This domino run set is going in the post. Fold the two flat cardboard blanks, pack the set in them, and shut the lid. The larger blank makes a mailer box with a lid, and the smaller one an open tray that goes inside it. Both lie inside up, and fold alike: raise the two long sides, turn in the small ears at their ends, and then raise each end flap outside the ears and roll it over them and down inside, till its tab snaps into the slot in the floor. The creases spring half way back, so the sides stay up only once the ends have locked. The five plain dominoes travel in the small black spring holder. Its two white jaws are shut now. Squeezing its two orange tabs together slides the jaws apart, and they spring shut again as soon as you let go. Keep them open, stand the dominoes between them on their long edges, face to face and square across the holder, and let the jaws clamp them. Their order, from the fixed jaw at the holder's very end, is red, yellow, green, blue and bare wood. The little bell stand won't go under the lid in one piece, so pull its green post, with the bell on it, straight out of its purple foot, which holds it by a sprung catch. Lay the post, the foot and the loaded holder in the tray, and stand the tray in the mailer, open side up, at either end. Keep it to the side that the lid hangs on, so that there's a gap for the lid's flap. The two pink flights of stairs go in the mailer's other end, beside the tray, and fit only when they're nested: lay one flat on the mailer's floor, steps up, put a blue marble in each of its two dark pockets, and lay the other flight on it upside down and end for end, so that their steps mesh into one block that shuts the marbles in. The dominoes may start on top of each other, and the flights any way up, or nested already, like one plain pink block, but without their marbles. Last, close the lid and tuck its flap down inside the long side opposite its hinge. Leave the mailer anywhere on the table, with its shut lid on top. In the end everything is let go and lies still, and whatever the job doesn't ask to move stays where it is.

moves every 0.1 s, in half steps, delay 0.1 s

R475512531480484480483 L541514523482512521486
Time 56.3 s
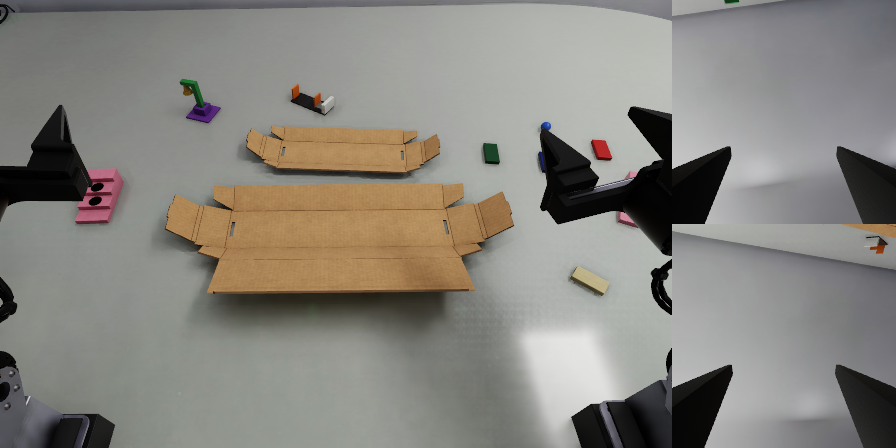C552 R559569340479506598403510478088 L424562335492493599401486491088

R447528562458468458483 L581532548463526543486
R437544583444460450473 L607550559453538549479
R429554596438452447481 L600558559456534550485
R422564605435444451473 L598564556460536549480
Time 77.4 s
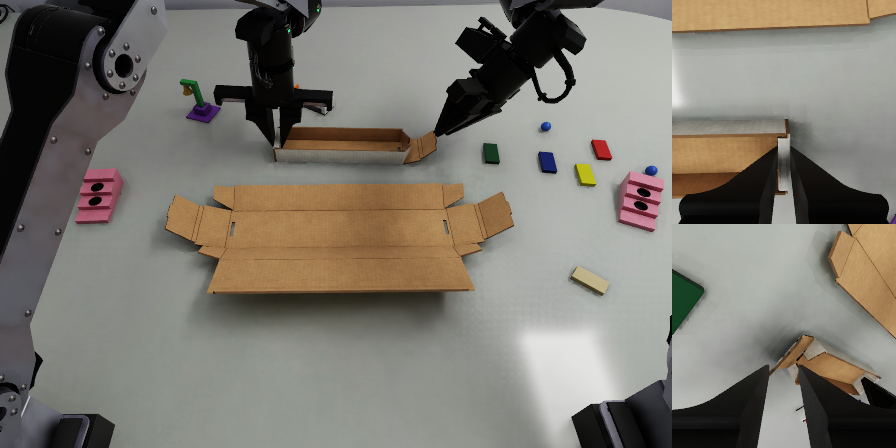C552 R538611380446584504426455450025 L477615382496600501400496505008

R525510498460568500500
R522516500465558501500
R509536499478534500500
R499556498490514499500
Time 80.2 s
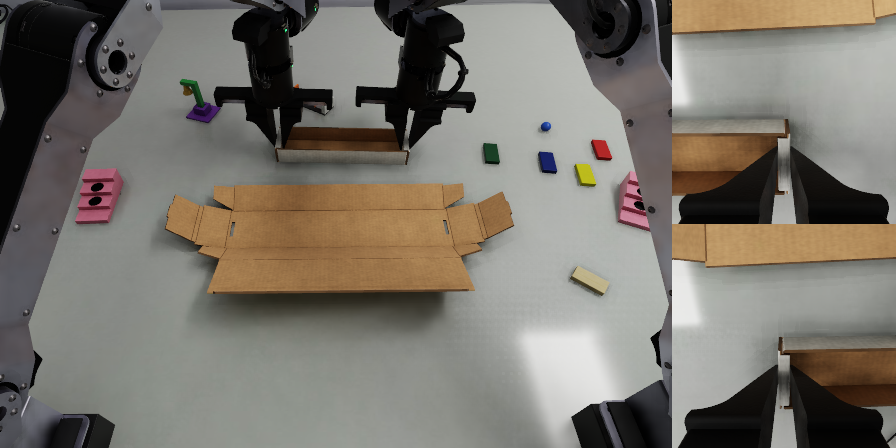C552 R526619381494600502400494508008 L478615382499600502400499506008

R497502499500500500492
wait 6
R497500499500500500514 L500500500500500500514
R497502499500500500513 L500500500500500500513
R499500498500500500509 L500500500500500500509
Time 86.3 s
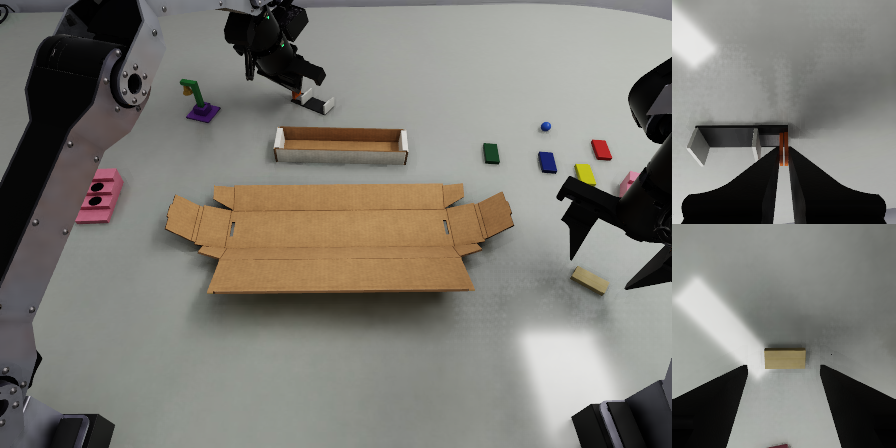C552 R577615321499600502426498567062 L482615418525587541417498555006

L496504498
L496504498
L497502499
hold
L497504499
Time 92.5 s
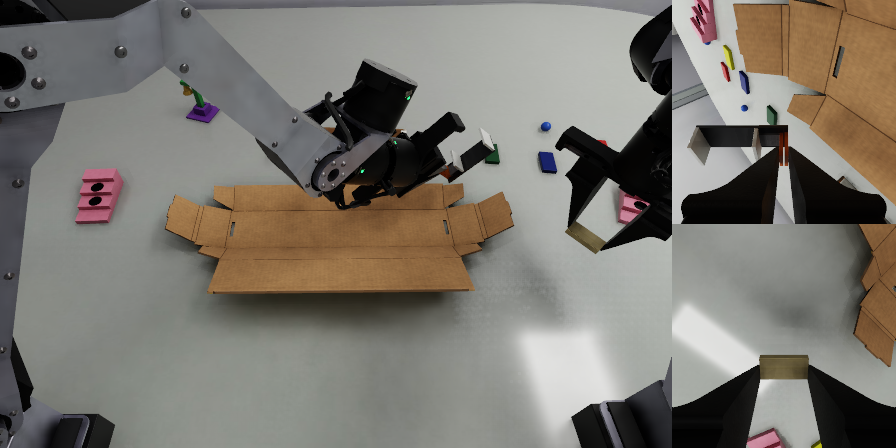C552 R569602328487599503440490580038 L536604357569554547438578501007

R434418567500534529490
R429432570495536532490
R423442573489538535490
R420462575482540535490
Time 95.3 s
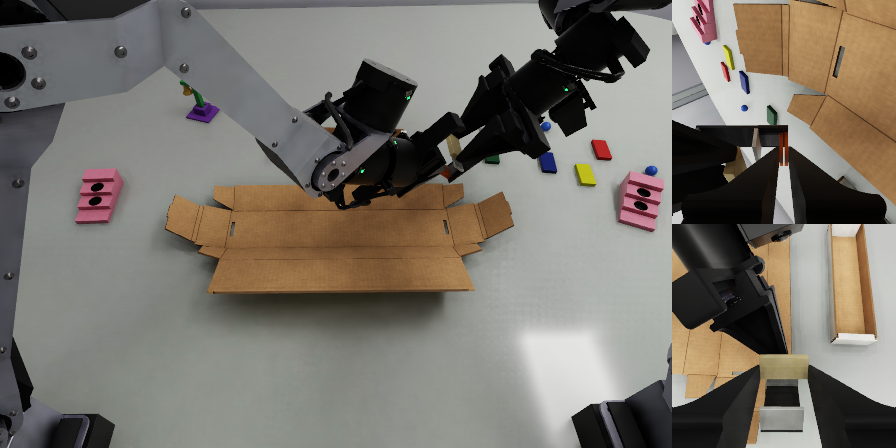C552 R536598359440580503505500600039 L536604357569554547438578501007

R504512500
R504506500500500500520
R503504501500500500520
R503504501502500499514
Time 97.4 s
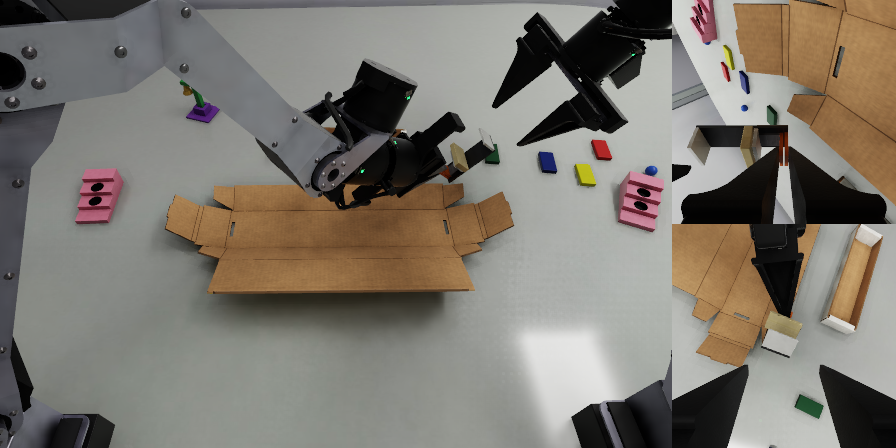C552 R551590360446584503466476591062 L536604357569554547438578501007

R527514516535440484500
R529516515532438484500
R529518515531438485500
R528520518528438484500
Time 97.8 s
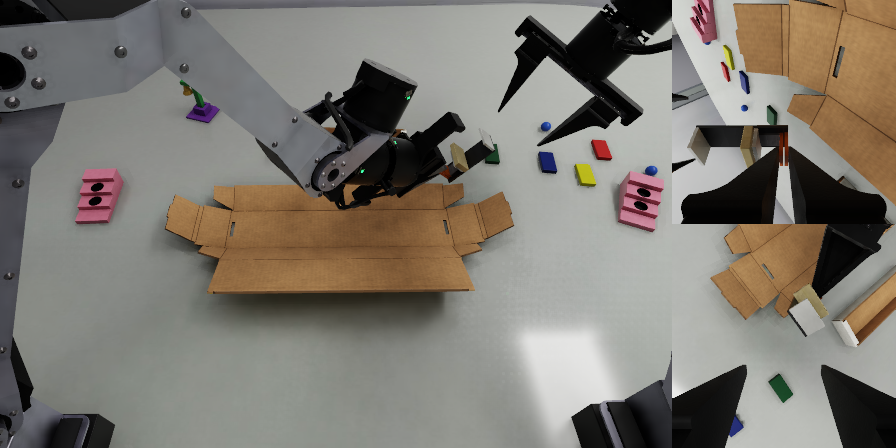C552 R557594362456590502427462557063 L536604357569554547438578501007

R528520518526436485500
R526520519525434484500
R529522519524434485500
R526522519521432484500
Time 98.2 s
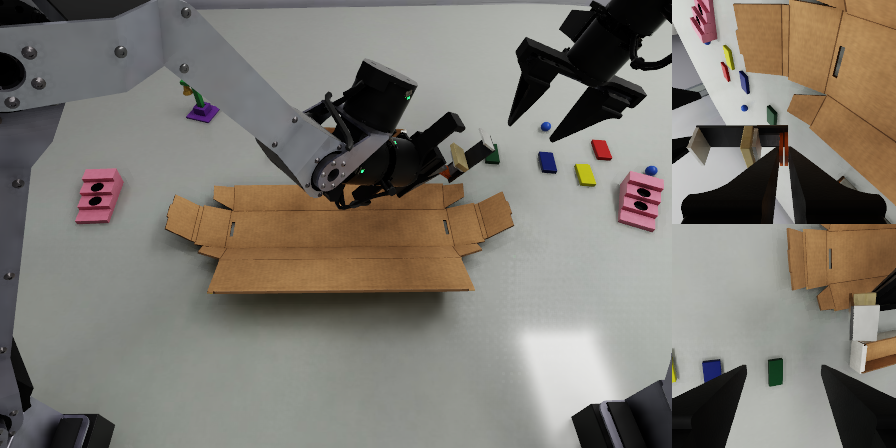C552 R563598365465594501406465506063 L536604357569554547438578501007

R528524518519434485500
R526524519517432486500
R528526518516432485500
R528528518514432484500
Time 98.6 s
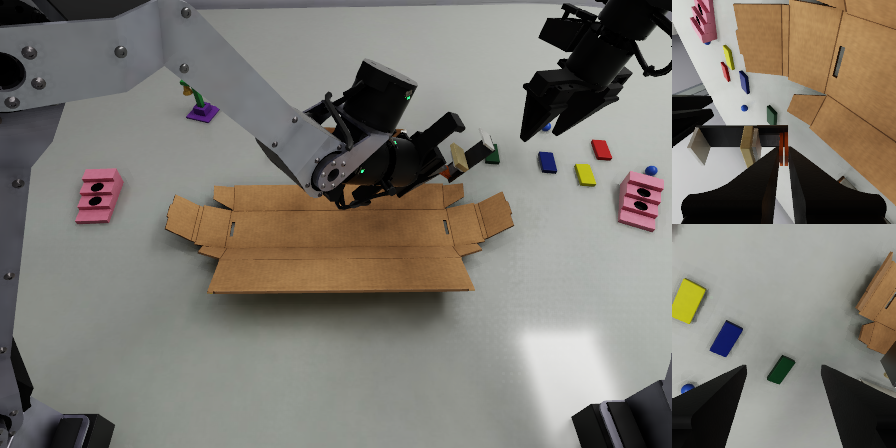C552 R570603368476597499414478454063 L536604357569554547438578501007

R528528518511432484500
R528530518509430485500
R526532519507430486500
R528536518505430485500
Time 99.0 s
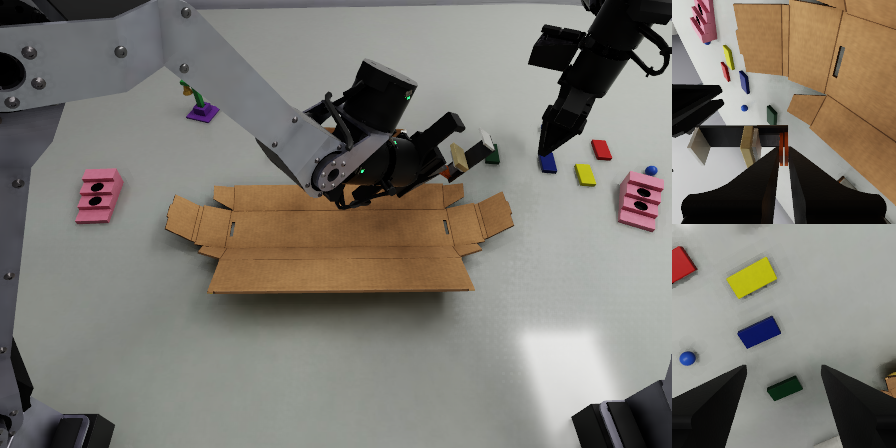C552 R577609371488599498448492415063 L536604357569554547438578501007

R528536518504430483500
R516522511502462492500
R503508505501492497500
hold
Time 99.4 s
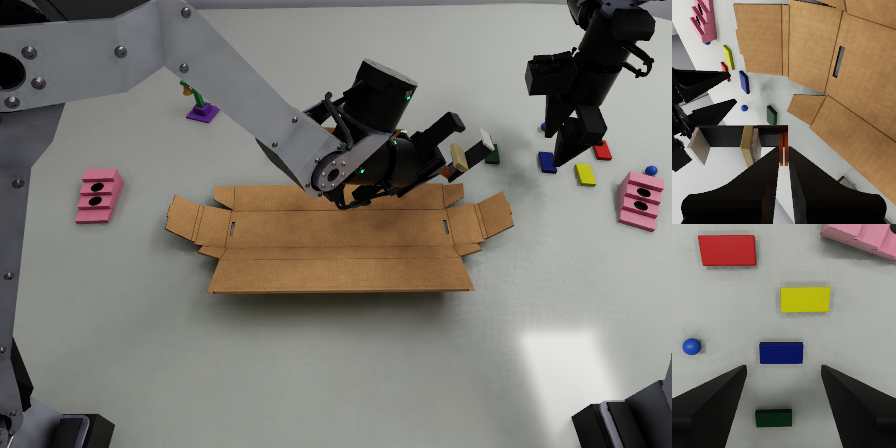C552 R582615373498600497482496402063 L536604357569554547438578501007

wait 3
R498508501
R500518500
R502520499
R501522494
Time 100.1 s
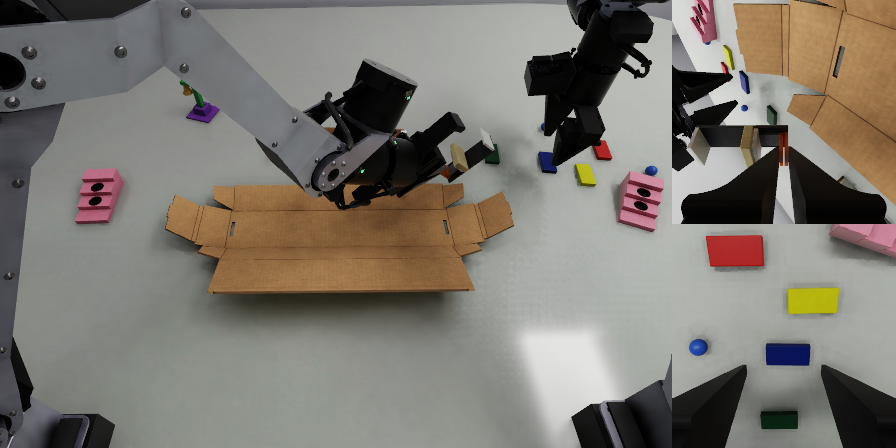C552 R582616375498600499482498402063 L536604357569554547438578501007

R500520496
R500518496
R500518496498502501500
R500514496
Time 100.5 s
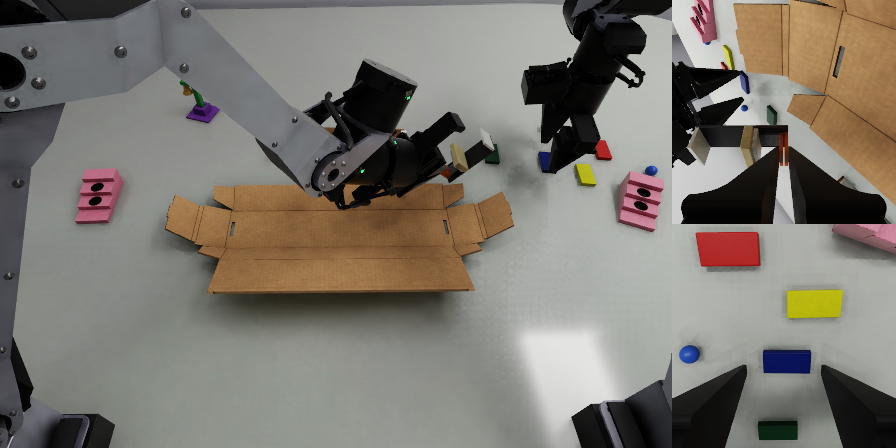C552 R582619375498600498482498402063 L536604357569554547438578501007

R500510496
R501508497
R499506498498502501469
R500506496498502501469
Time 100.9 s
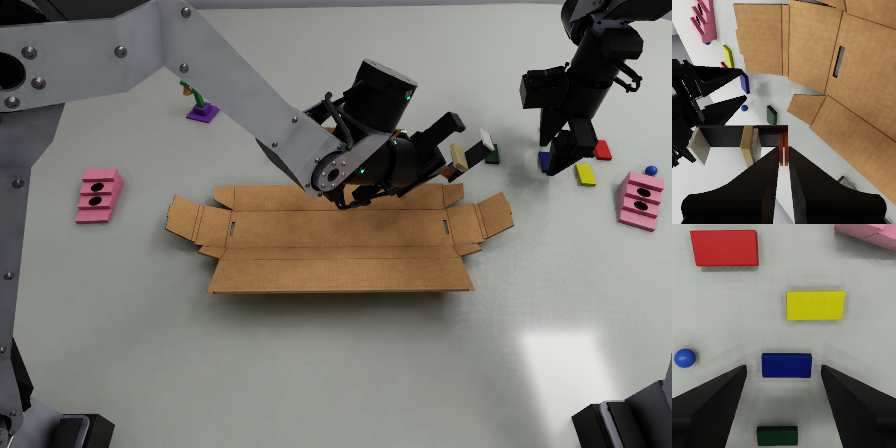C552 R582620375498600498482498402063 L536604357569554547438578501007

R501504497498500501482
R501502497500500500492
R501502497500502500492
R501502497500502500492
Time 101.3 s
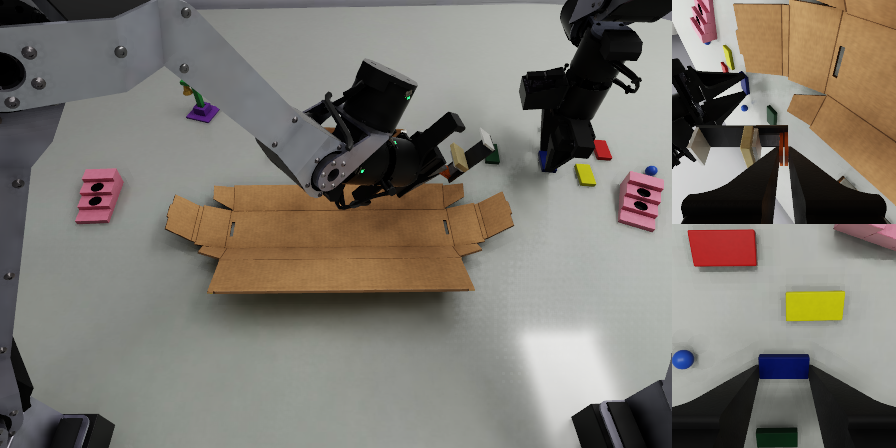C552 R582621375498600498482498402041 L536604357569554547438578501007

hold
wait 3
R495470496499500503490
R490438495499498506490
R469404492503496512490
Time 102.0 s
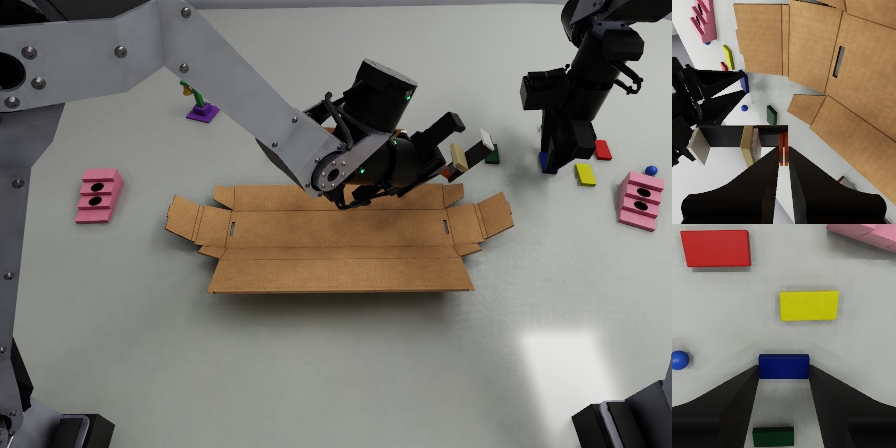C552 R582619373497600496482495402041 L536604357569554547438578501007

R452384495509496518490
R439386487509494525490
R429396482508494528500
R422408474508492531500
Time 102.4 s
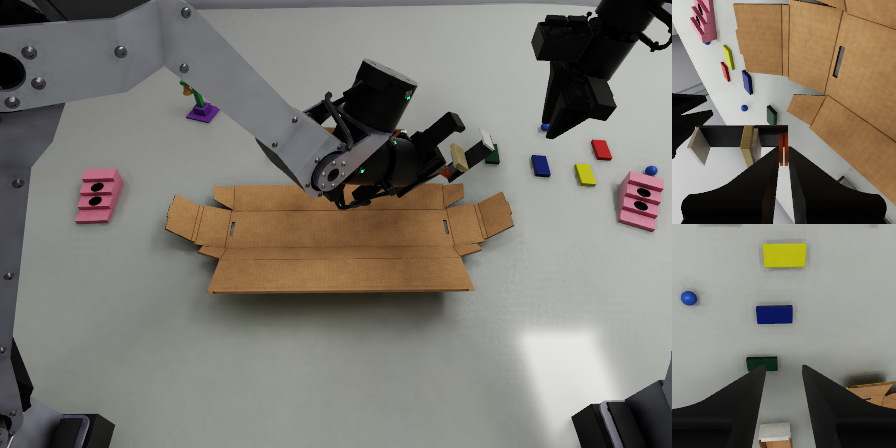C552 R572600370482598499484496401031 L536604357569554547438578501007

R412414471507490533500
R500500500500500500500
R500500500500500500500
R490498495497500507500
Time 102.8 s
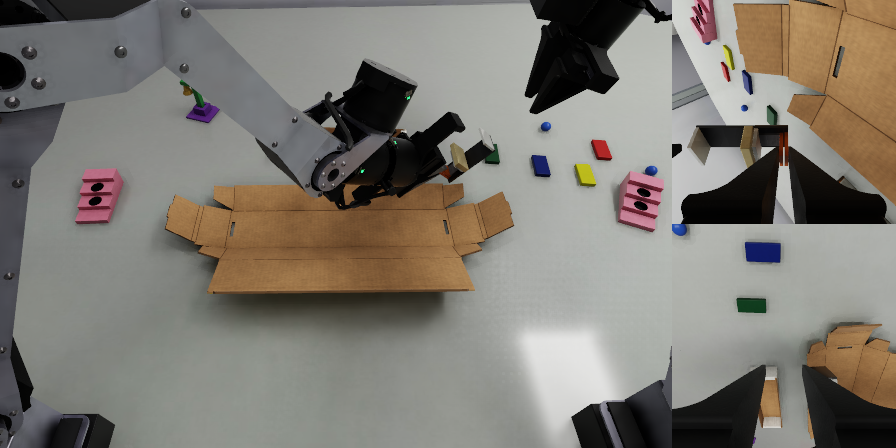C552 R562589367470595502488498401031 L536604357569554547438578501007

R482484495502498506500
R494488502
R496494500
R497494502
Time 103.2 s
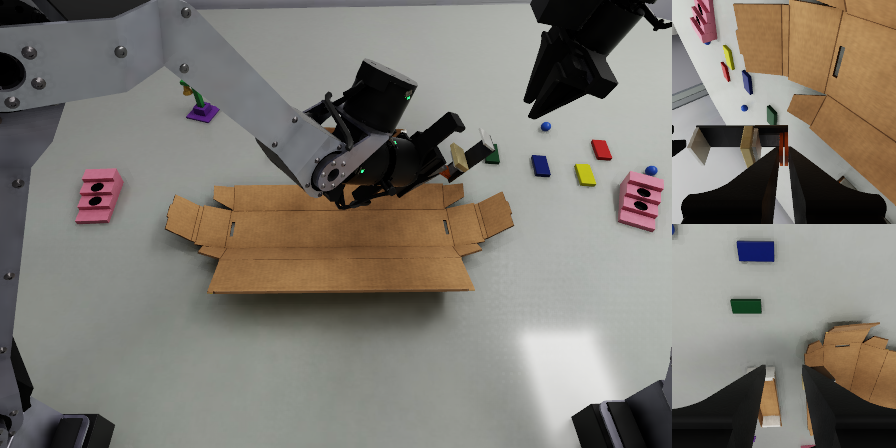C552 R561590366467595500487495401031 L536604357569554547438578501007

R497494502
R498496501
R517518508500500488520
R539542516499500479520
R537544517499500479511
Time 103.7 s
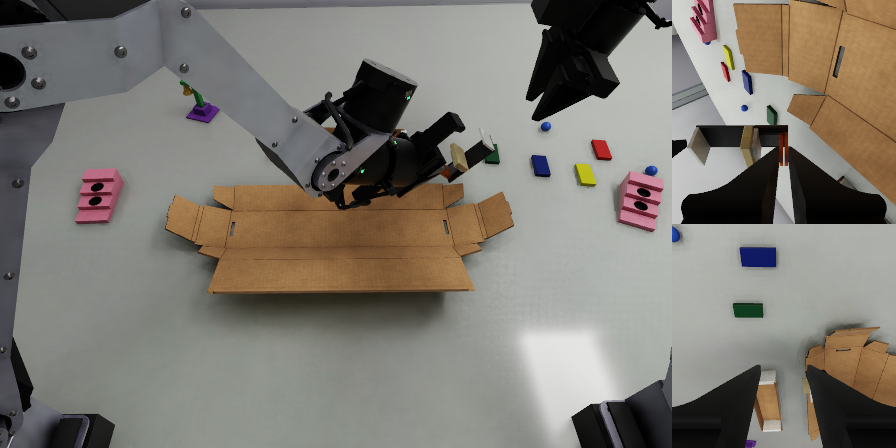C552 R564591367472596501487497401044 L536604357569554547438578501007

R536554512497500481515
R538556514500500481514
R535558511498500482507
R524540504498500489500
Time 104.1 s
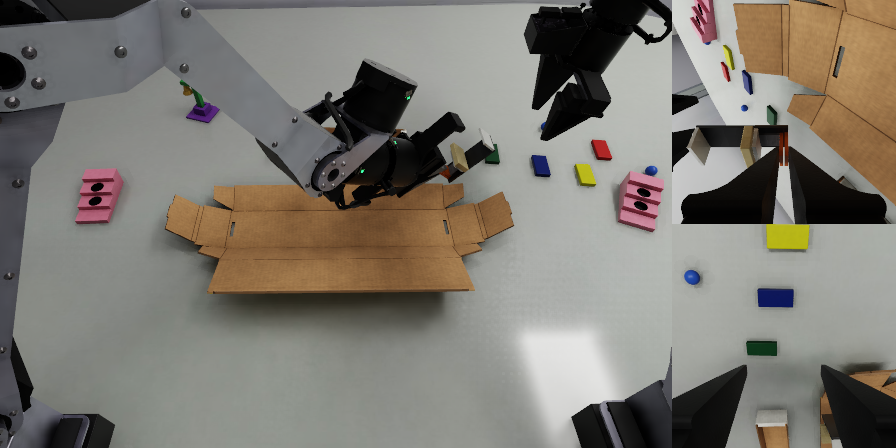C552 R571601371485599501486499401063 L536604357569554547438578501007

R518532502497500492500
R519532504497500492500
R518530505499500491500
R516530502497500492500
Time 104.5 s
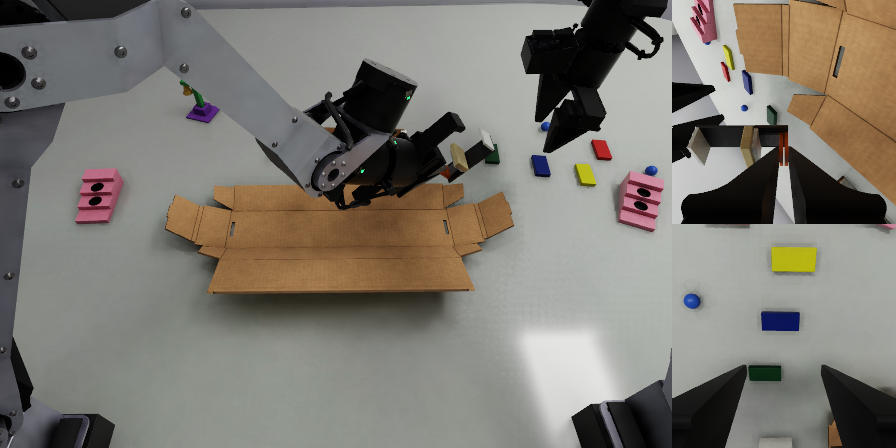C552 R574606372491600500485499401064 L536604357569554547438578501007

R513524501
R510520501500500496500
R511518502
R510518501500498496500
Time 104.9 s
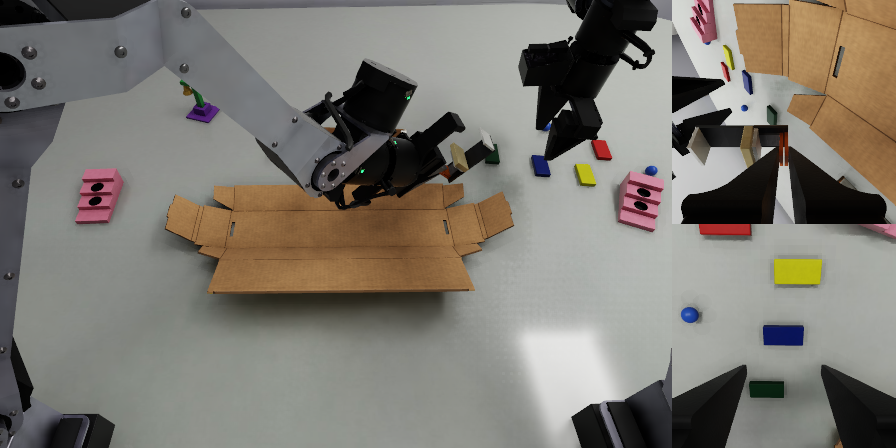C552 R576610372494600500485499401064 L536604357569554547438578501007

R513518501498498494500
R510514501
R506510501
R504506500
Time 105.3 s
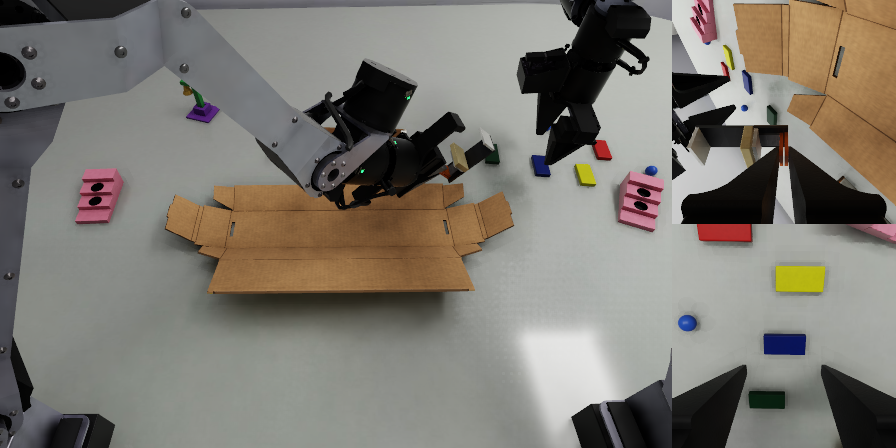C552 R577612372496600499485499401064 L536604357569554547438578501007

R504504500
R504502500
R504502500
R504502500
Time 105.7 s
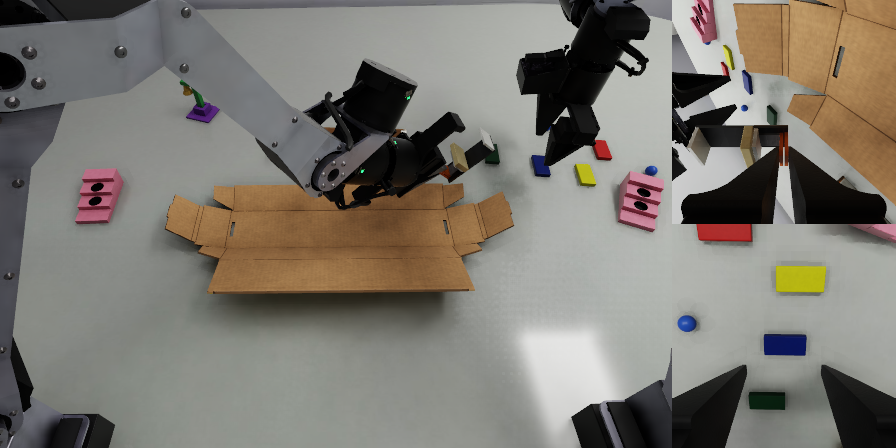C552 R578613373497600499486499401064 L536604357569554547438578501007

hold
hold
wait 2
R502512499
R504522500499502498500
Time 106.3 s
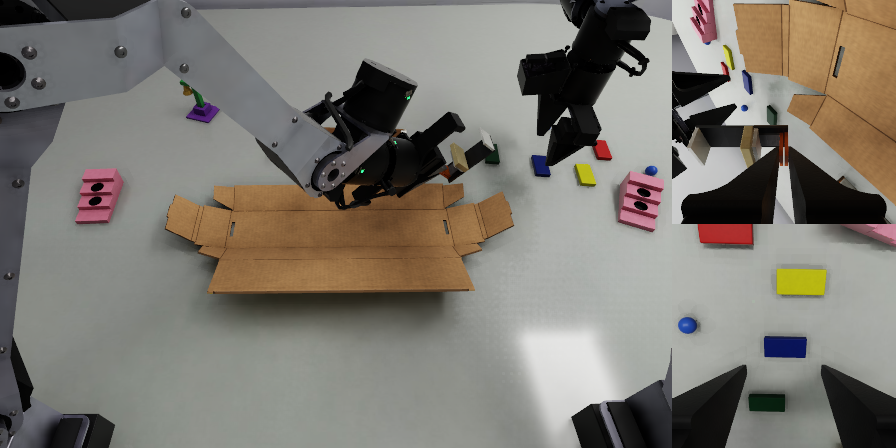C552 R578613373497600500486499401064 L536604357569554547438578501007

R503528498
R502524496
R501518497
R502516499
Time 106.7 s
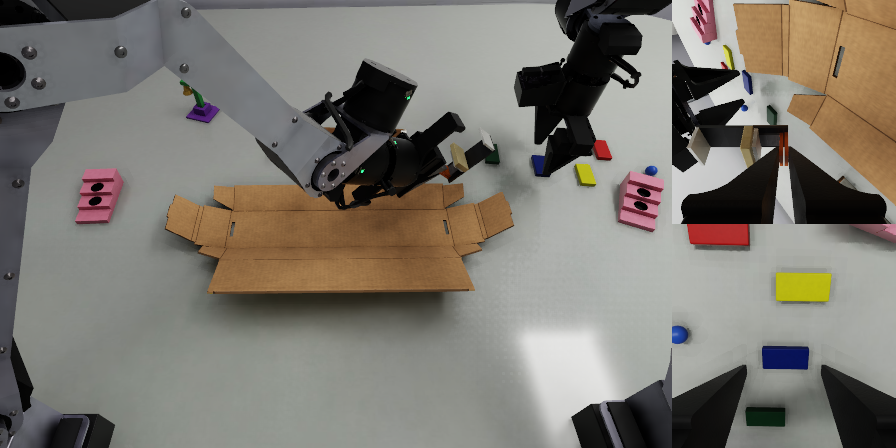C552 R579618372498600499486499401064 L536604357569554547438578501007

R502516499498502501500
R502516496
R502512499
R500508500
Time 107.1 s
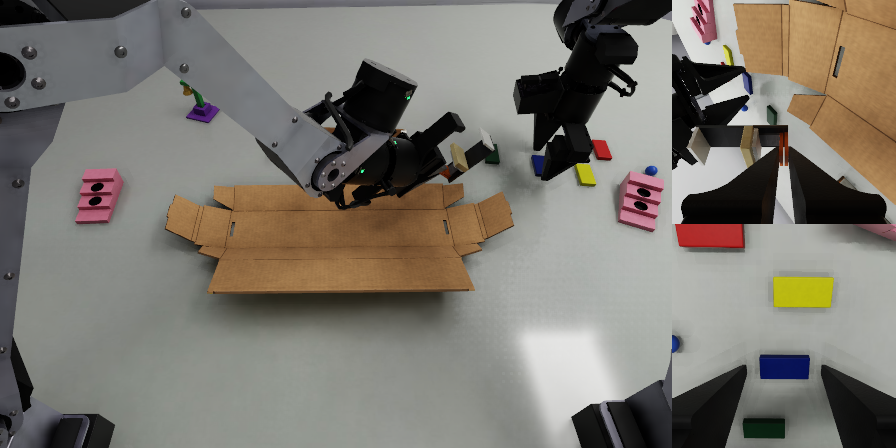C552 R579621372498600498485498401064 L536604357569554547438578501007

R500506500
R500504500500502500469
R499502498498502501469
R497500499500500500482
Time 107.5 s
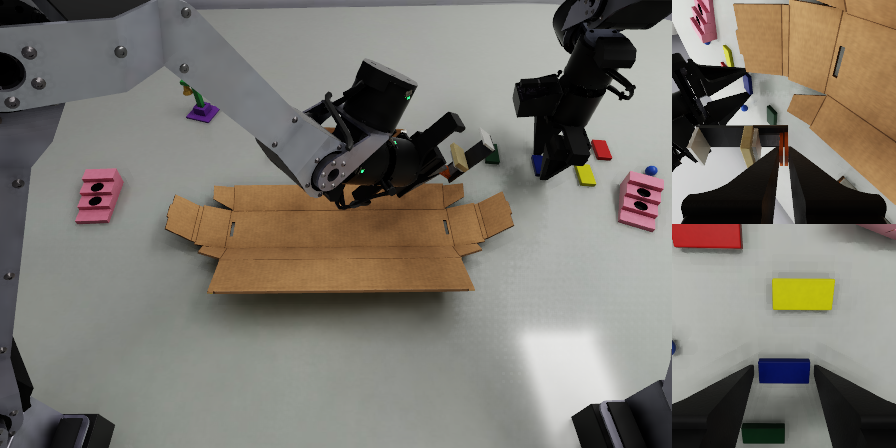C552 R579622372498600498485498401046 L536604357569554547438578501007

R498500501500500500492
R498500501500500500492
R498500501500500500492
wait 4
R496470498499500503490
R492440495
R474410493503500512490
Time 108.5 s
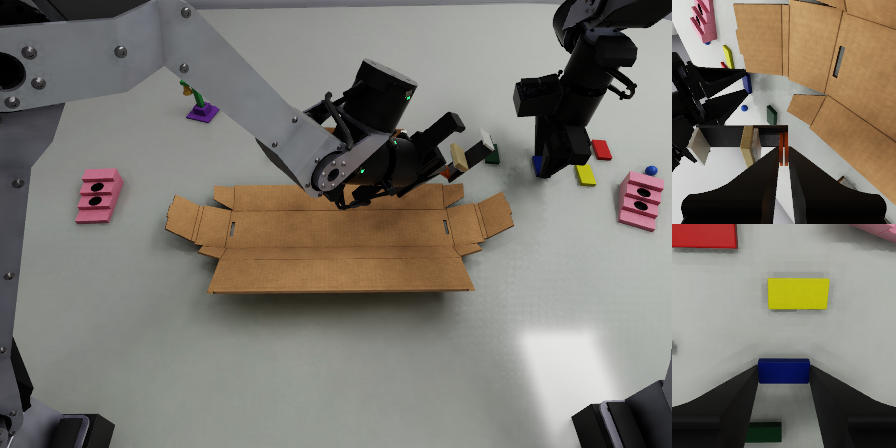C552 R579620371497600496485495401041 L536604357569554547438578501007

R456390495507498519490
R446390487508496523490
R437394484507496526490
R428404477506494532490
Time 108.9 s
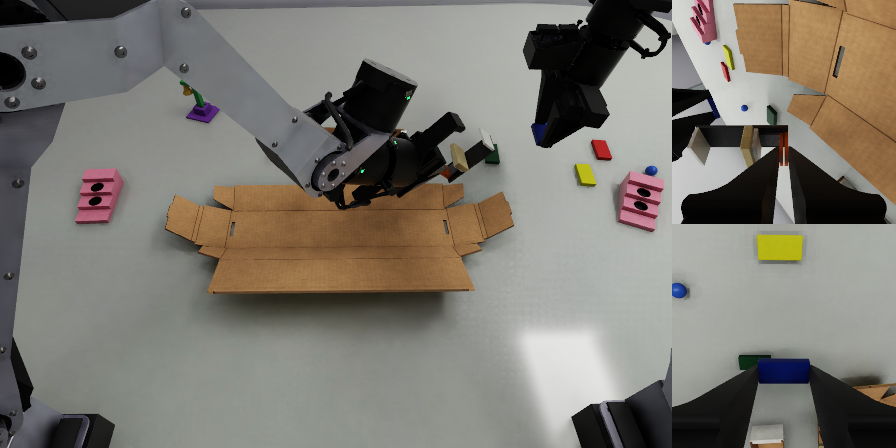C552 R570601368483599498486496401041 L536604357569554547438578501007

R422412474506494534490
R413432468506492539490
R403448465505492542490
R404494462503490541490
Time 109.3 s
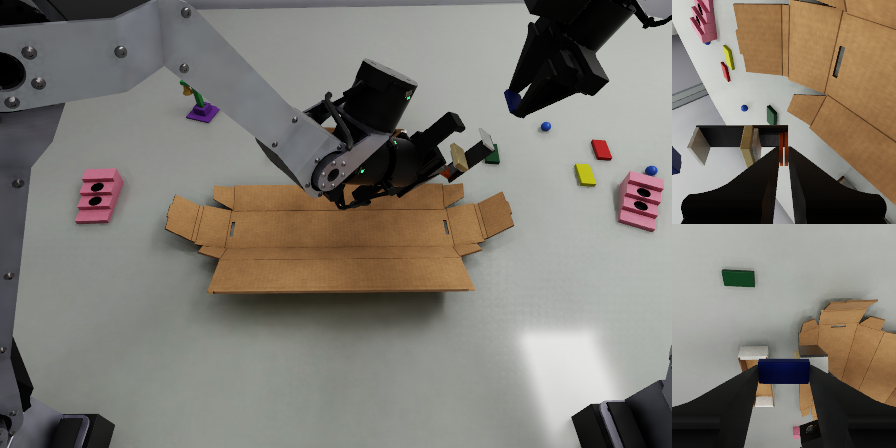C552 R552586364457590500492496400041 L536604357569554547438578501007

R410532463502490539490
R444562469497494525490
R477572479497496509490
R492544491
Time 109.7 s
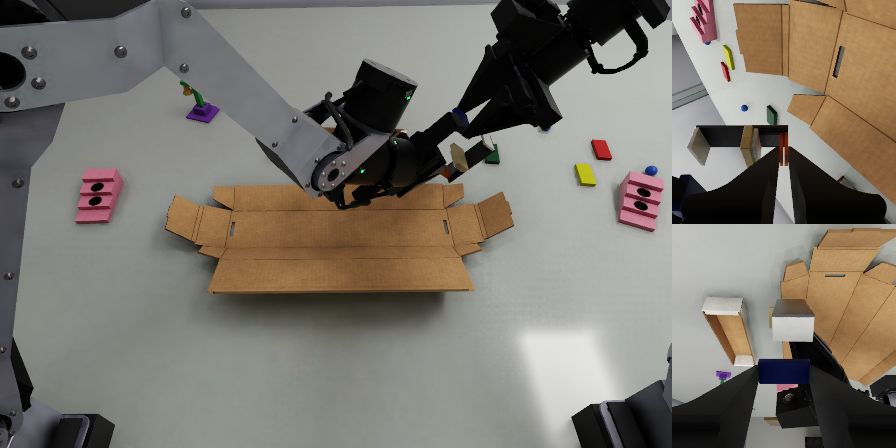C552 R537591359438579499498497400041 L536604357569554547438578501007

R498516494
hold
R498494501
R498494501
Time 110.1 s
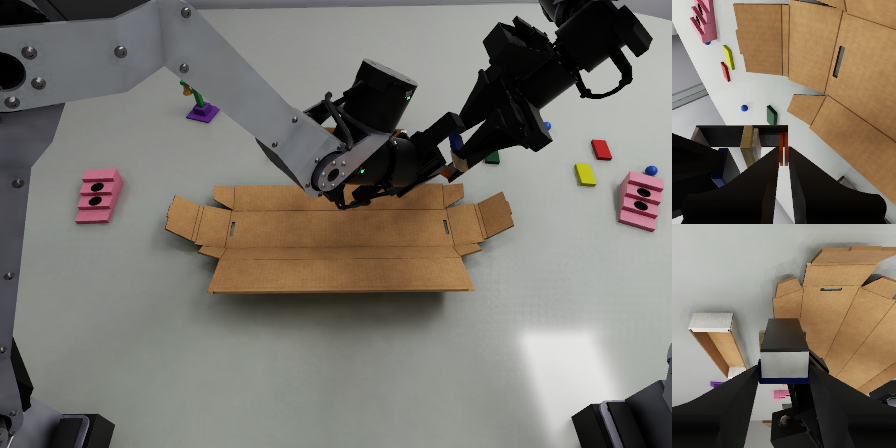C552 R536596357438579497498495400041 L536604357569554547438578501007

R498494501
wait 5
R508506502
R514512503
R516514502
